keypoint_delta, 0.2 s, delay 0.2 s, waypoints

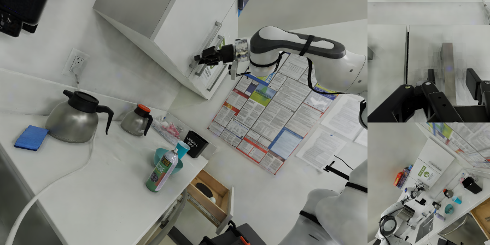R -34 -181 750, -74 60 31, -39 0 -92, 43. Camera 381, 9 15 98, 85 -53 0

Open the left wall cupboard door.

R500500500484499463517499543
